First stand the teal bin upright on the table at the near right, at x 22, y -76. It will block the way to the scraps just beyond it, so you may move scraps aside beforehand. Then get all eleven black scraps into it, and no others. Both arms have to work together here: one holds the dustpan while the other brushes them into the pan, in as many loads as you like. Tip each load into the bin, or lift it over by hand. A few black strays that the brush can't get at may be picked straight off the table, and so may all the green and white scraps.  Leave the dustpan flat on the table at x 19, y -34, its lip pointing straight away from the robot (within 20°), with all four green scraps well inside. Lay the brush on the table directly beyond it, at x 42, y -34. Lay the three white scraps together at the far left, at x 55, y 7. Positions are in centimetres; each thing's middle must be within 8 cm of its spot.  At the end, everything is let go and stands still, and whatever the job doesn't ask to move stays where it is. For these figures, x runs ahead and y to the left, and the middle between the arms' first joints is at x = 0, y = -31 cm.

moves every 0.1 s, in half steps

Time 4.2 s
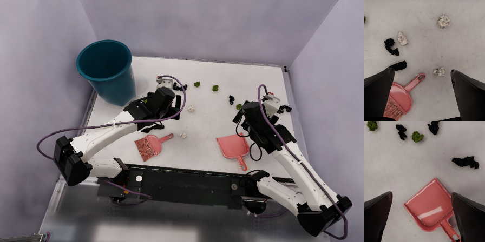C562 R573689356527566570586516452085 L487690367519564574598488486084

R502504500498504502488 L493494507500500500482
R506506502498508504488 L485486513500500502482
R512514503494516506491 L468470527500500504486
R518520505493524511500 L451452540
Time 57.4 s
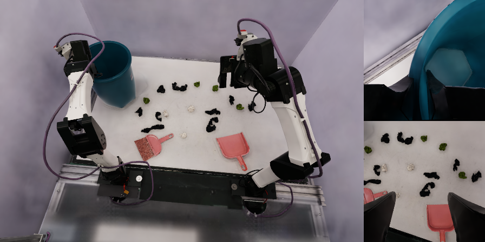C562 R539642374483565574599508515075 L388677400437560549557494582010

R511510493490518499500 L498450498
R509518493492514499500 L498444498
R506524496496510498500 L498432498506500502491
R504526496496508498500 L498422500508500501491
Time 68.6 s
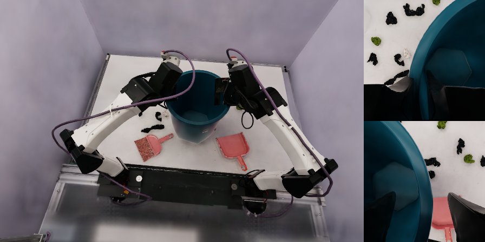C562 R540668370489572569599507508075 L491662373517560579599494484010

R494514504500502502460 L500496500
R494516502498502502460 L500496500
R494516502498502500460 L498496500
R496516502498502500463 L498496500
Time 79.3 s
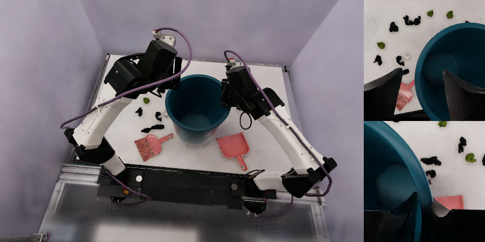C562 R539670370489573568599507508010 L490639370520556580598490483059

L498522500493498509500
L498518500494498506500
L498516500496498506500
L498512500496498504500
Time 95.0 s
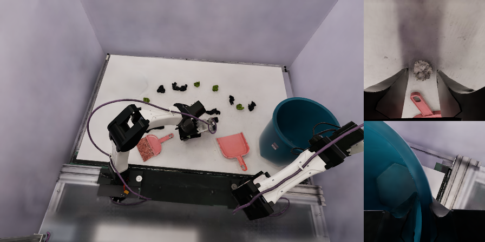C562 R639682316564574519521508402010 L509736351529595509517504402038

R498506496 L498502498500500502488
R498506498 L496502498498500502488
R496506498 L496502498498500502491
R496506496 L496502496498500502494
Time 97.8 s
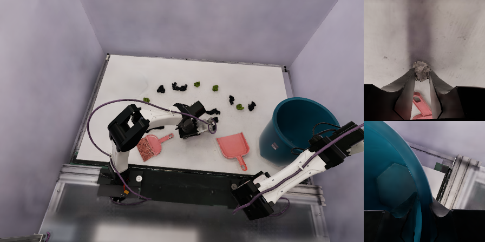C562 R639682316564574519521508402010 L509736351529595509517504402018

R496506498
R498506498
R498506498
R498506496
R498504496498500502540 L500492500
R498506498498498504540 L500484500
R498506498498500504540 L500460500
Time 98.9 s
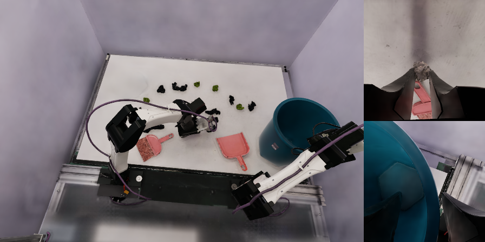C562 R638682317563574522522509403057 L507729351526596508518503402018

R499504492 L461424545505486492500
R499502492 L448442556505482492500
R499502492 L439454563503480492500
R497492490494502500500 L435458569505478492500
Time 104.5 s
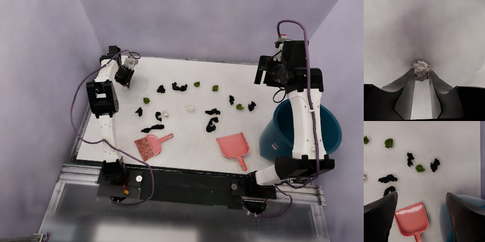C562 R582659386510573568599501485070 L422734432512591539592504461018

R459504561500474496500 L491500515508498495500
R457502564500474496500 L491500515506498496500
R461526561496478498500 L491500515506498496500
R470548553492484499500 L491500513506498496500
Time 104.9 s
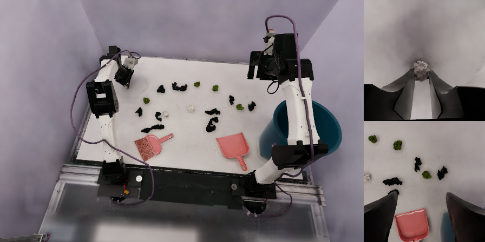C562 R575662395502574567600501496070 L422734432512591539592504461018

R479556540492490497500 L493500513506498496500
R487570533488496497500 L493500513506498496500
R490588527484500497500 L493500513506498496500
R494598527480502498500 L493500513506498496500
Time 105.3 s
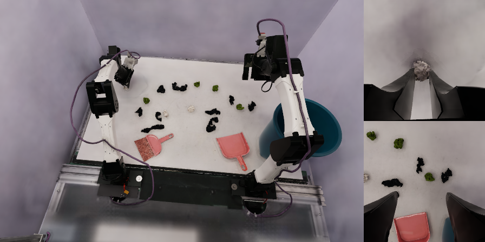C562 R573672399500578563600501498070 L422734432513591540592505461018

R498580520484502497500 L493500511504498496500
R498578520484504497500 L493500511504498496500
R498580520486506497500 L493500511504498496500
R498592520484508497500 L493500511504498496500
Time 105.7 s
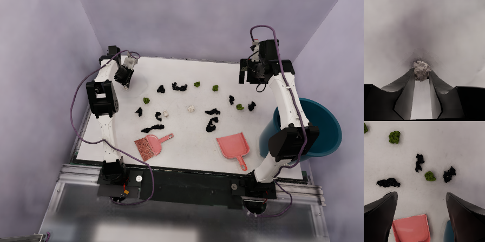C562 R573684402501582557600500498070 L422734432513591540592504461018

R497582516484508499500 L493500511504498496500
R497584516482510499500 L493500511504498496500
R499582518484510499500 L497496510506498498500
R500592520482512497500 L501492512506500500500
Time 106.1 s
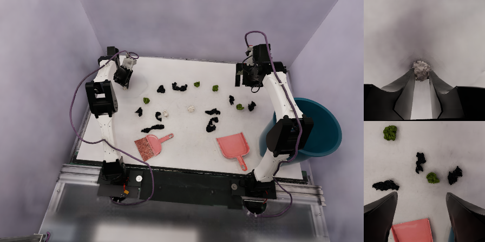C562 R572696404501586551600501496070 L421735433514591540592503462018

R501582512482510497500 L503490510
R501586512482510495500 L505490508
R501586512482510495500 L504492506
R501594516482512495500 L504492506
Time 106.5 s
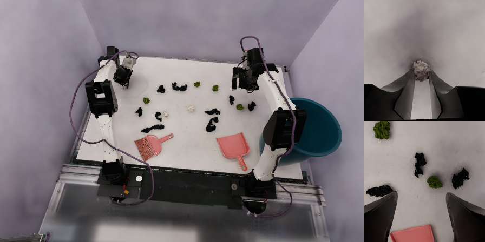C562 R572708407502589545600501494070 L421735433514591540592503462018

R501582510482510497500 L504492506
R499584512484510497500 L504492506
R497578514486510497500 L504492506
R496576520490510495500 L504492506
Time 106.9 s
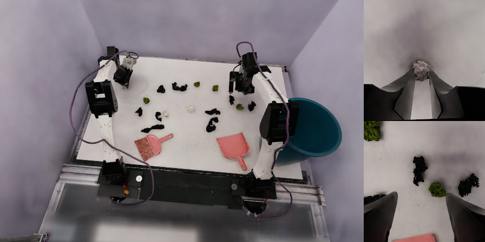C562 R572720409503592538600501491070 L421735433514590540592503462018

R491580519490508495500 L504492506
R491570519494506494500 L504492506
R493552519498506496500 L504492506
R497532514500506496500 L504492506
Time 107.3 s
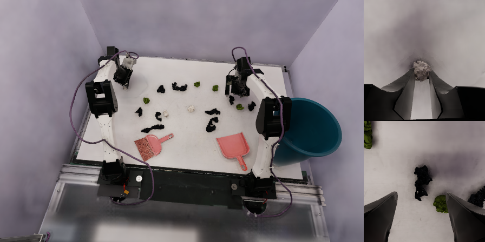C562 R570730412503593536600500490070 L421735433514590540592503462018

R500532506498506496500 L504492506
R502534500496506494500 L504492506
R502538496496506494500 L504492504
R503542492494504494500 L504492504
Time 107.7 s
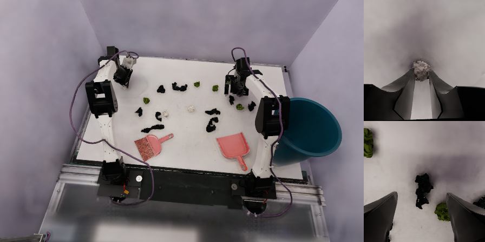C562 R570732415503592538599501490070 L421735433514590541592503462018

R503540488492504495500 L504492502
R503538488492504495500 L504492502
R503536488492504495500 L504492502
R503536486492504495500 L504492502
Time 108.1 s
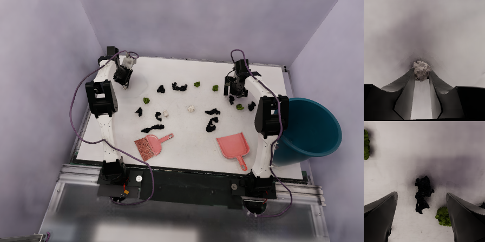C562 R570735415503592538599501490070 L421735434514590541592503462018

R503534486492504495500 L504492502
R503530486492504495500 L504492502
R503526486492504495500 L504492502
R505522486492504495500 L504494502
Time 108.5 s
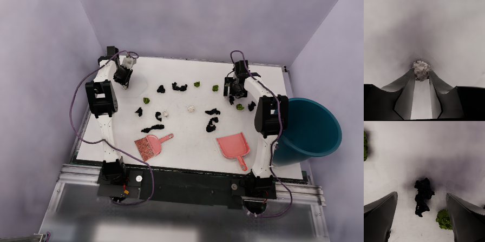C562 R569737415503592538599501490070 L421735434514590541592503462018

R505522484492504495500 L502492502
R505522484492504495500 L500494502
R503522484490504495500 L500494502
R505520484492504495500 L500494502
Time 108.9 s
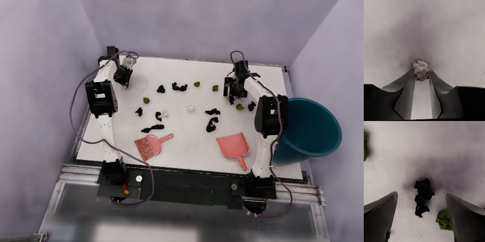C562 R569737415503592538599501490070 L421735434514590541592503462018

R505520484492504495500 L500494502
R503518484492504495500 L500494502
R505518484492504495500 L500494502
R505518484492504495500 L502494502
R505518484492504495500 L500494502
R505518484492504495500 L500494502
R505518484492504495500 L500494502
R503516484492504495500 L500494502
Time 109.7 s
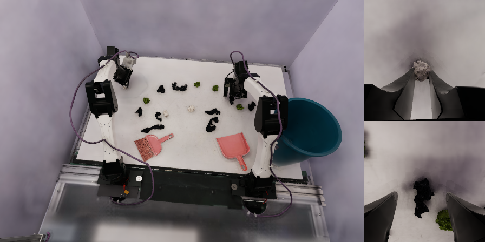C562 R570738415504592538599500489070 L421735434514590541592503462018

R503514486492504497500 L500494502
R501510488492502499500 L500494502
R503506490494502498500 L500494502
R503504492 L500494500
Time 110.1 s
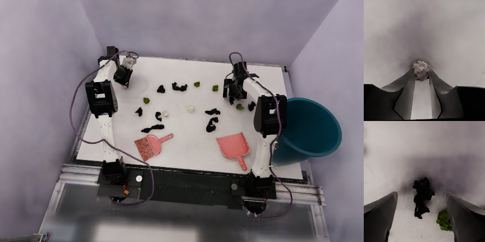C562 R570739414505593536599499489070 L421735434514590541592503462018

R502502494 L498494500
R502502494 L498494500
R502500494 L500494500
R502500494 L500494500
R502502494 L500494500
R502500494 L500494500
R502500494 L500494500
R502502494 L500494500
R502502494 L500494500
R502500494 L500494500
R502490494496500500495 L500494500
R502478494496500500495 L500494500
R501458490500500500495 L500496500
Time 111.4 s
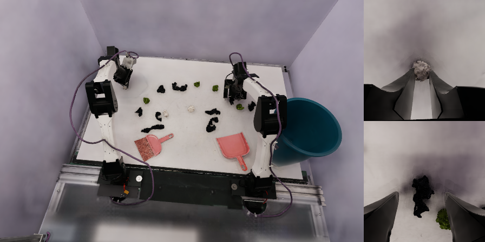C562 R570740412506594534599498488065 L421735434514590541592503462018

R499436492504500500495 L500496500
R499428490514500499495 L500496500
R497420484524500498495 L500496500
R497430482530500500495 L500496500
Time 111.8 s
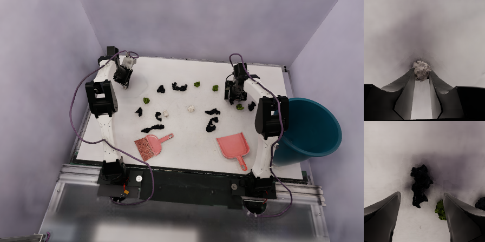C562 R570737408506594534599497489059 L421735434514590541592503462018

R495448488534500499495 L500496500
R496472506532502499495
R497490516526502500495
R498490524522502500495
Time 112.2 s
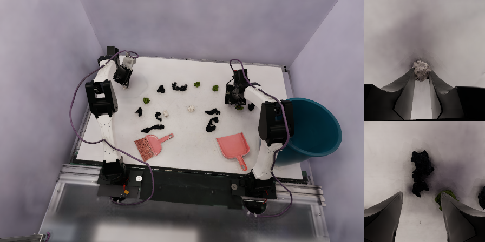C562 R570738405507591541599497489054 L421735434514590541592504462018

R498480524520502500495
R501482518514502501495
R501484516512502501500
R499486516512502501500
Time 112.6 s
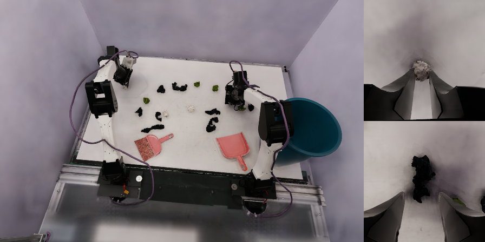C562 R569739406507589545599498489047 L421735434514590542592504462018

R499490514510502501500
R501492512508502501500
R501492512508500501500
R501490512506500502500
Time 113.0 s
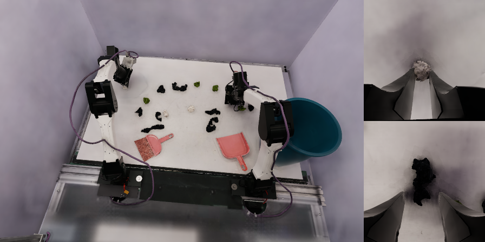C562 R569740407507588547599499488047 L421734434514590542592504462018

R501492508
R501490508
R501490508
R501490508
R501488508
R501490508
R500490506
R500490506
R500490506
R500490506
R500490506
R500490506
R500490506
R500490506
R498492506
R498490506
R498492506504500500494
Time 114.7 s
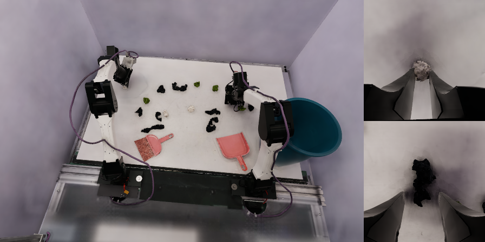C562 R569740407507588547599499488047 L421734434514590542592504462018

R498490506504500500494
R498492504504500500488
R500492504502500500488
R500492502502500500488
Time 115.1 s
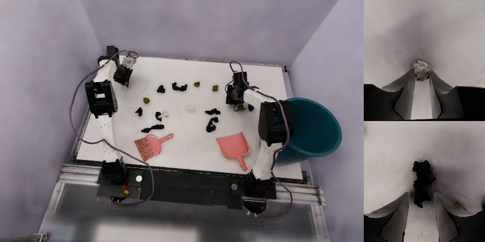C562 R569739408507587548599499488034 L421734434514590542592504462018

R502494502502500500488
R500494502502500500488
R500494502502500500488
R500494500502500500491
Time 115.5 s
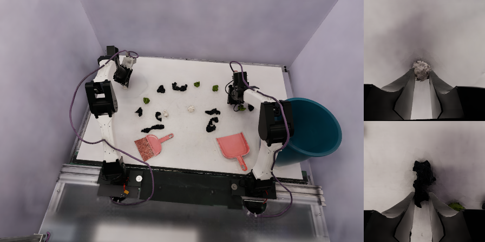C562 R569739408507587548599499488017 L421734434514590542592504462018

R500494500500500500494
R500494500
R500494500
R500494500
R500494500500500500507
R500494500
R500494500
R500494500
R500494500
R500494500
R500494500
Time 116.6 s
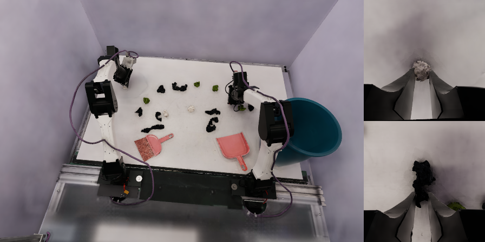C562 R569740408507588548599499488015 L421734434514590542592504462018

R500494502
R500492502
R500492504
R500492504
R498484504 L500500500500500500521
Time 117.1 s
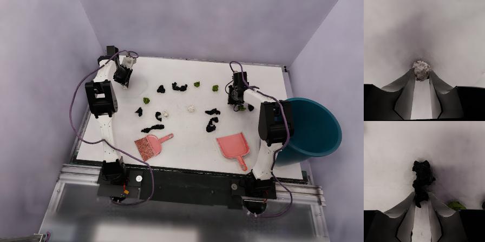C562 R569740408507588547599499488015 L421734434514590542592504462020

R498478504 L500498500500500500521
R496454502 L500496500500500500516
R494432502 L500496500
R476414500504492500500 L500488500
